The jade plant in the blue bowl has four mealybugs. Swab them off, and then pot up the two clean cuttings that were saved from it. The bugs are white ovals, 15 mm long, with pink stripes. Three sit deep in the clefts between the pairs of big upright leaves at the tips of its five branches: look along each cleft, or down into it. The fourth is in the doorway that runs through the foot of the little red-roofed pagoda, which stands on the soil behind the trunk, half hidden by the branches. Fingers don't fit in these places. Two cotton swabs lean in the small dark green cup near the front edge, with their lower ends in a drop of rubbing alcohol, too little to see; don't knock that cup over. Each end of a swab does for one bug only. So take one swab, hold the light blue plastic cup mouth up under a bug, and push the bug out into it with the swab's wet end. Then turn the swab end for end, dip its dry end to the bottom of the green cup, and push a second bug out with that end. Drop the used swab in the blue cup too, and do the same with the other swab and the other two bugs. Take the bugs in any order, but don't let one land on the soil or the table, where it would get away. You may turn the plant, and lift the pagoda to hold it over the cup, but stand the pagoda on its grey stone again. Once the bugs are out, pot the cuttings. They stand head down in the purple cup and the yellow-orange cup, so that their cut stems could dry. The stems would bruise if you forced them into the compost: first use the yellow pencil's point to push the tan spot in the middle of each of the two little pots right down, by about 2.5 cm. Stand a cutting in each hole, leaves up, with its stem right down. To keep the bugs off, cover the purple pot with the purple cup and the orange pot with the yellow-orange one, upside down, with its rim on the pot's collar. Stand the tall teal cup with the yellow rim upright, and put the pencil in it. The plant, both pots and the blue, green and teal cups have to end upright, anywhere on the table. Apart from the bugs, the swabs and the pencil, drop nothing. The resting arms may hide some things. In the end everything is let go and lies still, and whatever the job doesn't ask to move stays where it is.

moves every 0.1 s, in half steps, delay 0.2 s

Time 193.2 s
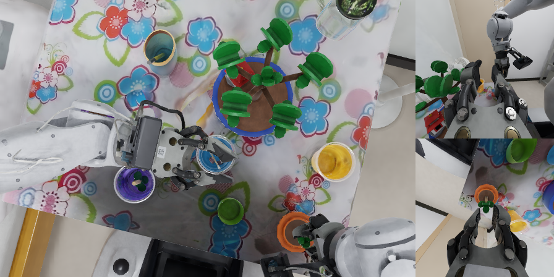C587 R551680215484598495471501596025e628592188 L517642248592468478479507402020e401620232

R445472522 L496462560508492499500
R437478525504496497500 L495470564508492501500
R433480524504496497500e450508573 L495474568508492501500
R429484524e447510568 L494480570508490501500e509504507
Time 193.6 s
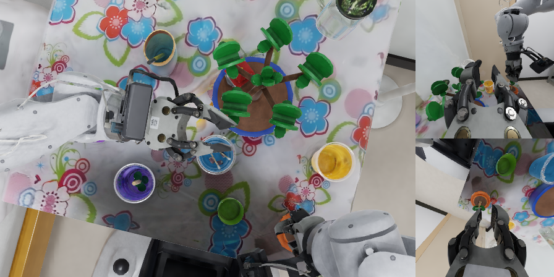C587 R540675218485599495470500595020e622591200 L516635259593470481484512402020e400616234

R427490525500496502500 L494490572508490501500e515510506
R429494522 L494496570508490499500
R429498522 L496502561506492499500
R427502523 L497506555506492499500
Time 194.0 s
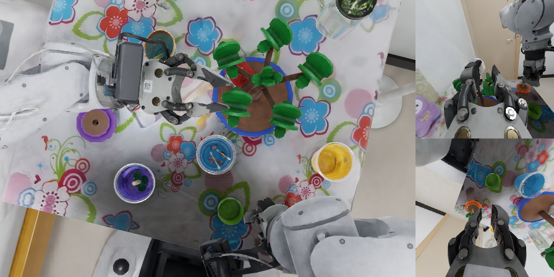C587 R526672223485599495468500595020e611592213 L515633273595471486491517402020e402617236

R429504522500496502500 L497508551506492499500
R429508522 L498506539504494499500
R426510521501498504500 L500504526
R426510521e437504533 L499504518
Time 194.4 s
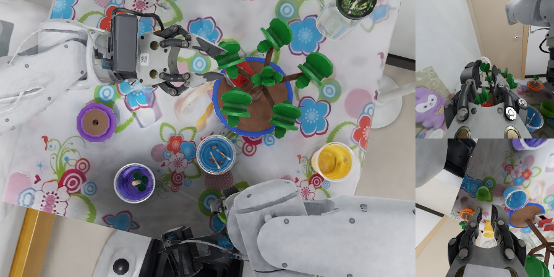C587 R515673227484599495467499594020e600594221 L514634282595471489495520402020e405618239

R428512520499498504500e436504529 L500502512
R431514522 L503500504
R432516520499498504500
R428518518497498505500
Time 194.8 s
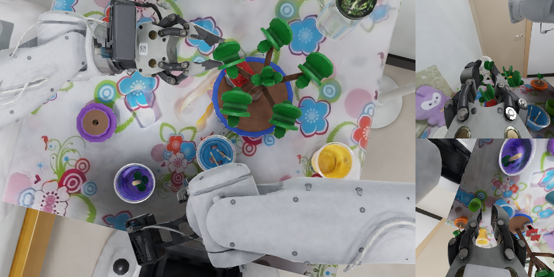C587 R501675232482598495466499594020e588596227 L513635286595471490496521402020e407618240

R430520520497498505500
R434518517
R457512509499500504500
R465510508
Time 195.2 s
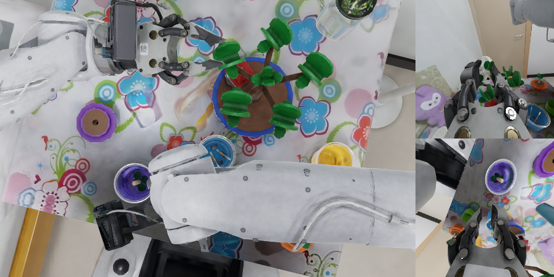C587 R486680236479598493466499594020e576599230 L514635286595471490496521402020e408618240

R469510509
R467510510498498502500
R473508507e479520497
R479508506e483518497
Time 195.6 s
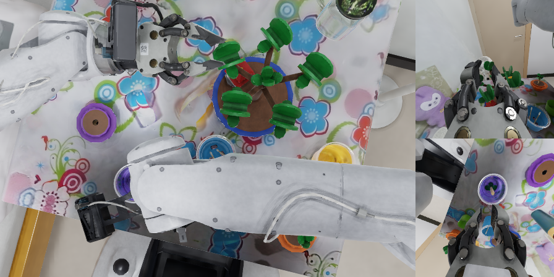C587 R480681238478597493466499594020e570602231 L514635286595471490496521402020e408618240

R482506501
R484504503500500502500
R487504504
R486504502
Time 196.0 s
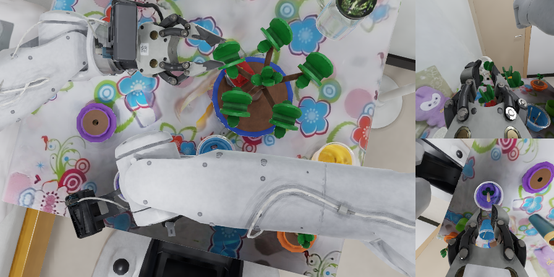C587 R476683239477597492465499594020e566604230 L514635286595471490496521402020e408618240

R486504502
R490504502
R496502501
hold
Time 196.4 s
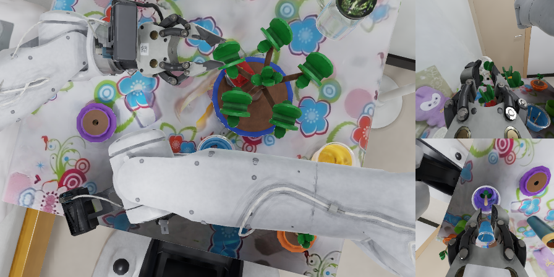C587 R474683240476597492466499594020e564605230 L514635286595471490496521402020e408618240

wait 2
R500504498498500502500
R500508498
R504516499
R504522499
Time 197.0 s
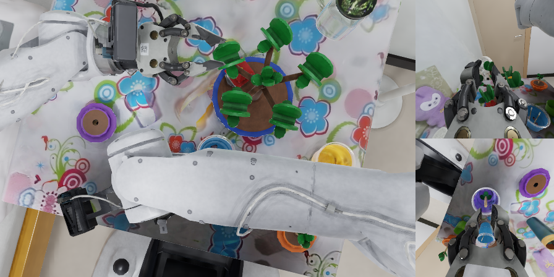C587 R473684240475597492465499594020e564605230 L514635286595471490496521402020e408618240

R502524500
R500522498
R498518498500502502500e501520494
R497510496e503518493
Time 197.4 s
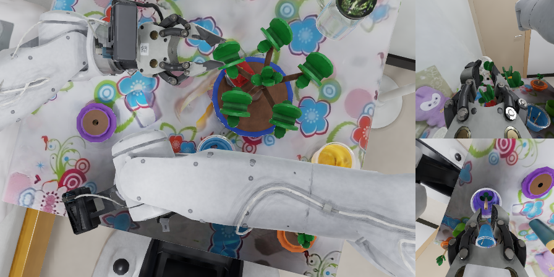C587 R474688240475597492466499594020e564608229 L514635286595471490496521402020e408618240

R500510498
R498512500
R498512500
R498510498
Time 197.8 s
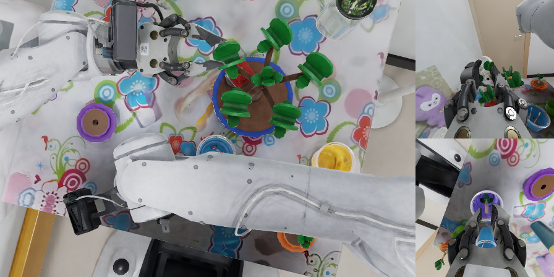C587 R473691239474596492466499594020e563610229 L514635286595471490496521402020e408618240

R498508498
R500504500500500500495
R500502500500500500495
R500500500500500500492
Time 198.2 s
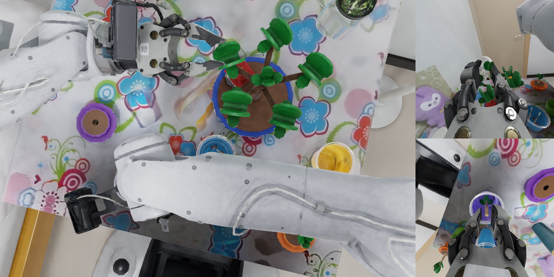C587 R473692239474596492466499594018e563611228 L514635286595471490496521402020e408618240

R500500500500500500493
R500500500500500500494
R500500500500500500495
R500500500500500500495
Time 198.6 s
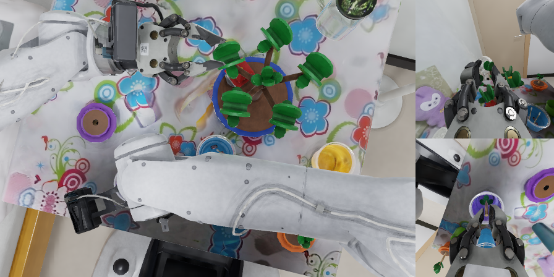C587 R473692239474596492466499594008e563611228 L514635286595471490496521402020e408618240

R500500500500500500495
R500500500500500500495
R500500500500500500506
hold
hold
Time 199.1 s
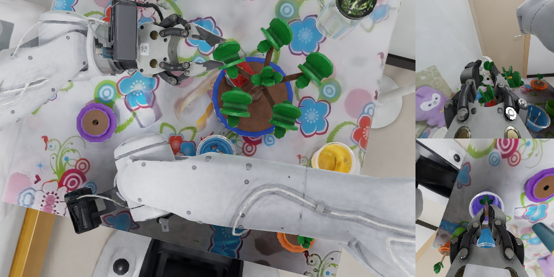C587 R473692239474596492466499594007e563611228 L514635286595471490496521402020e408618240

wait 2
R500488500
R500478500
R498450500
R500432502
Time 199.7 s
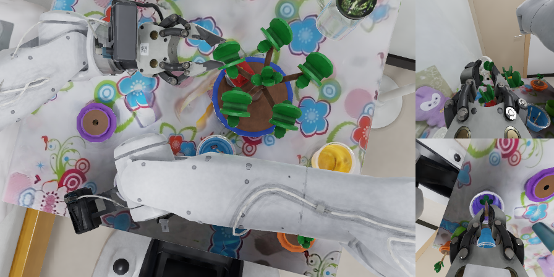C587 R473690239475596492466499594007e563609229 L514635286595471490496521402020e408618240

R499448504
R501450504e509486505
R502438502
R498438502
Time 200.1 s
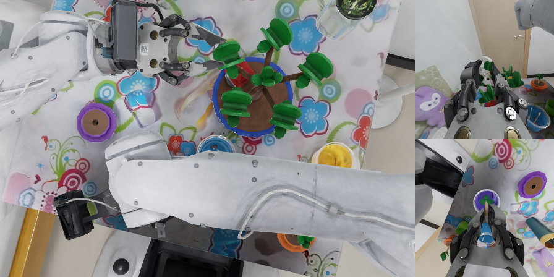C587 R473680239475597492466499594007e565605230 L514635286595471490496521402020e408618240

R507448505502502512500
R515452506503504520500
R528466511505506528500
R532480511504506534500
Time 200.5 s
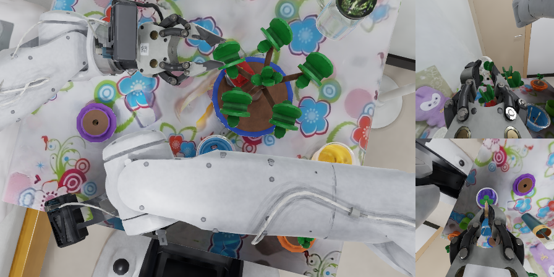C587 R473669239468594493467496594007e572604229 L514635286595471490496521402020e408618240

R540494509502508536500
R542496507502508538500
R543498505500508538500
R543498505500508538500
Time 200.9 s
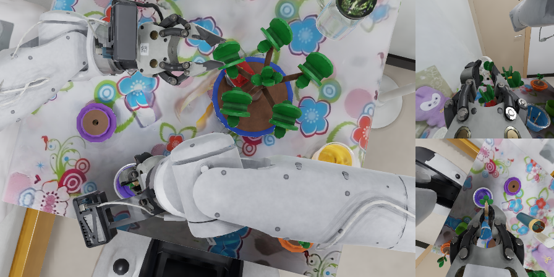C587 R479665241444583498472484595007e589608223 L514635286595471490496521402020e408618240

R544498507502508538500
R544498507502508538500
R544500507500508536500
R542500507500508536500
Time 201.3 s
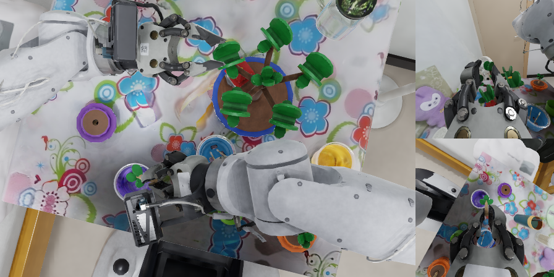C587 R485664242425566501480476595007e604614212 L514635286595471490496521402020e408618240

R542500507502510538500e540530426 L491506495502498502500
R544502509502510536500e533530430 L484512489
R542504509500508535500 L467528475503500506507
R538502510499508533500 L455538463503502508507
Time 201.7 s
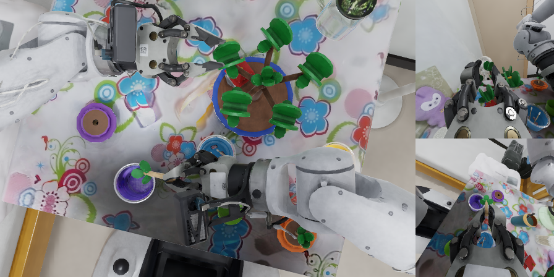C587 R491662243410542506492470595007e613619198 L513635285595471490496522402020e407618239

R530504509500508522500 L460532470503502506500
R526504508501506518500 L462532470503500506500
R524500508502504522500 L457534465503500508500
R526502510502506524500 L448542458502502510500
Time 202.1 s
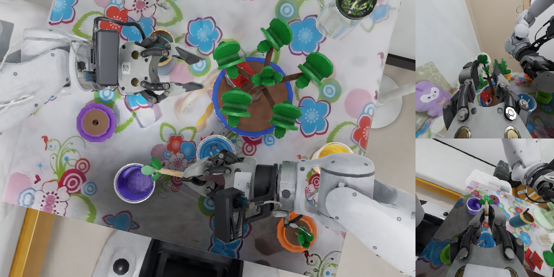C587 R498661244403520509503468595007e616623190 L505642278596476488494525403027e401616235

R519504507500506514500 L465528472
R515504506500504510500 L465528473503500506500
R515498506502504514500 L457534465505500505500
R519500507503504516500 L448544458503502508500
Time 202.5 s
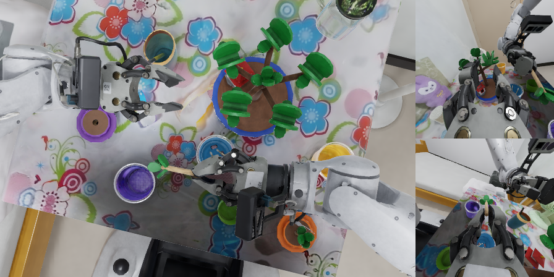C587 R501661244401509512508468594007e616625187 L498648273597481487492526404027e396614232

R513502504500502512500 L465530472501502506500
R507502505501502506500 L469526471501500506500
R503500504501502504500 L463532462503500506500
R505498503501502504500 L458540454501502508500
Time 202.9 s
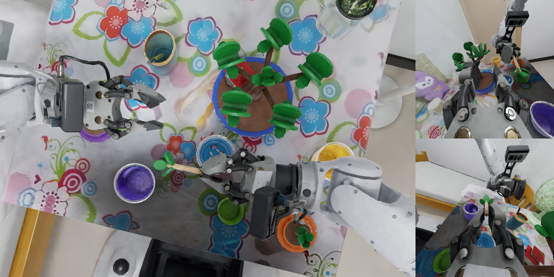C587 R504661245401499513513468594007e616626186 L490654266598485486491528405027e392612228

R505500503 L471526470501502506500
L483518472503500504500e489502482
L489518469503500504500e490504479
L491522469
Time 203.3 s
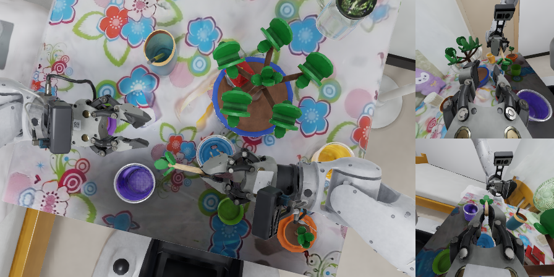C587 R505661245401497514514469594007e615626186 L484660259598490485488529405027e389611225

L492516477
L493512481500500502500
L493508485
L498508488502502502500
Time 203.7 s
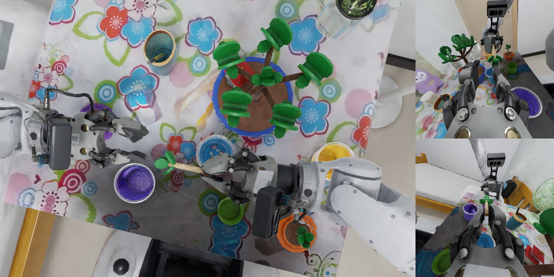C587 R505661245401497514514469594007e615626186 L483664254598491485488529405027e388611223

L502508487
L502508487
L502508486
L502506486500500502500
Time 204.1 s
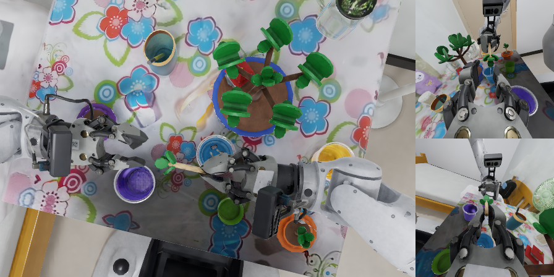C587 R505661245401497514514468594007e615626186 L483665251598492484487530406027e387611222

L501504492
hold
hold
hold
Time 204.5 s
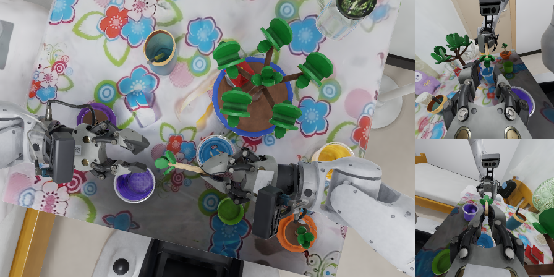C587 R505661245401497514514468594007e615626186 L483665250598493484487530406027e387611222

L504502497
L508502497
L517500495
L522498496
L520496497
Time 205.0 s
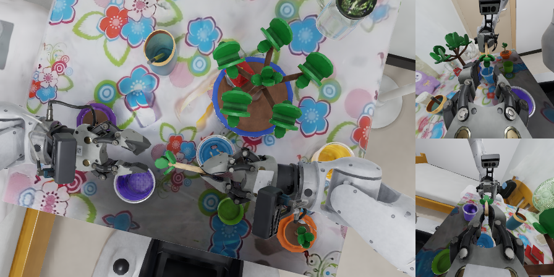C587 R505661245401497514514468594007e615626186 L484666249598494484487530406027e387611222

L516496497
L516496499
L516496499498500498500
L514496500
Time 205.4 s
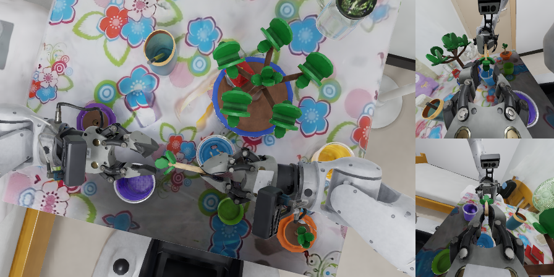C587 R505661245401497514514468594007e615626186 L487666249598493484486530406027e388612222

L512498500
L510498500
L508496501500500500495
L504496499500500500495
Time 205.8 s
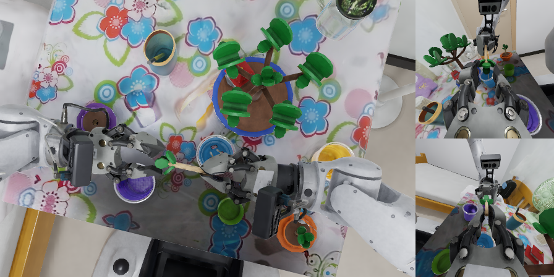C587 R505661245401497514514468594007e615626186 L490666248598493484487529405027e388613222

L502496500500500498492
L500498502500498498492
L500498502500498500492
L500500502500500500492
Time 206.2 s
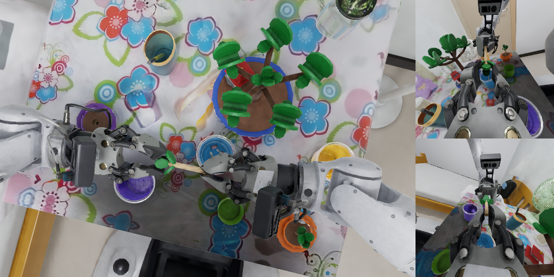C587 R505661245401497514514468594007e615626186 L490666248598493484487529405019e389613222

L500498502500500500493
L498498502500500500495
L498498502500500500495
L500498502500500500506
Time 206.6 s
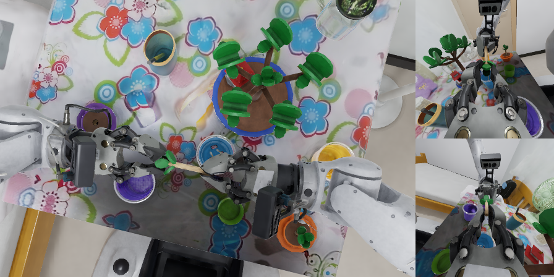C587 R505661245401497514514468594007e615626186 L490666248598493484487529405016e389613222

L500500502
L498500502
L498498502
R500498500500500500514
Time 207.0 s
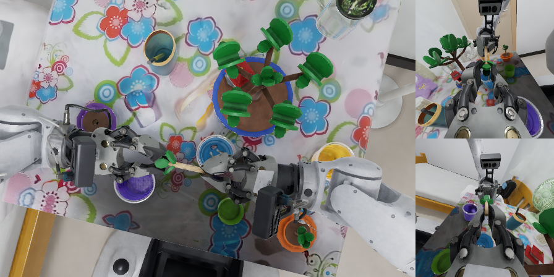C587 R505661245401497514514468594007e615626186 L490666248598493484487529405016e389613222

R500498500500500500514
R500500500500500500510
hold
hold
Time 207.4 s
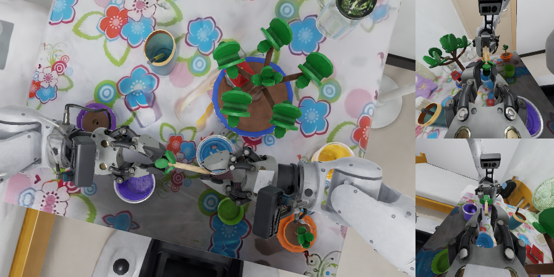C587 R505661246401497514514468594020e615626186 L490666248598493484487529405016e389613222

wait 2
R508500499
R516500497
R535496494502502500500
R549490492502506502500
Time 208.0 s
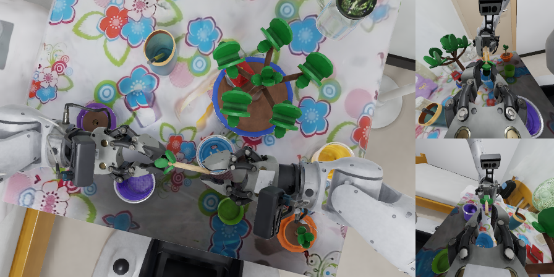C587 R506661245401497514515468594020e617625185 L490665248598493484487529405016e389613222

R550486494504508501500
R541484493504510501500
R523488494502506500500
R511494496
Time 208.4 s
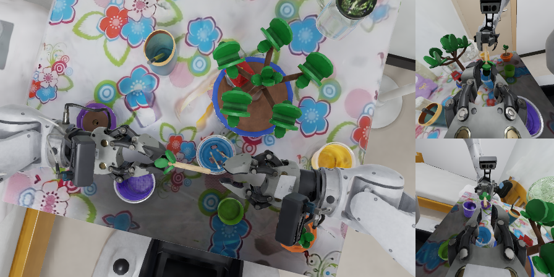C587 R515658244402495519520466592020e620623180 L490665248598493484487529405016e388613222

L494502503501500508500
L489504506503500516500
L482504511506500525500
L478506512507500531500
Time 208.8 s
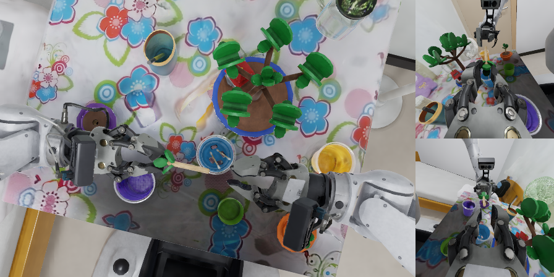C587 R516658244402496520520466592020e622621178 L489666249599498484485529405016e387610222

L474504515510500535500
L474504515510500537500
L474502515508500537500
L474502515508500537500
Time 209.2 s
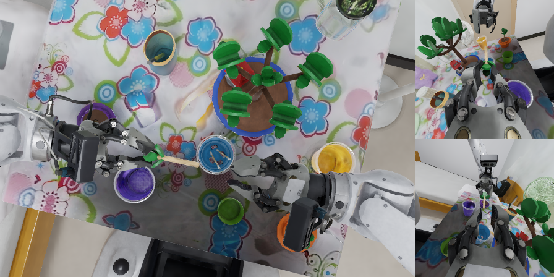C587 R516657244402496520520466592020e622621178 L484668252596524485478530407016e382601220

L474502517510500537500
L474502517510500537500
L474502515508500537500
L474502515508500535500
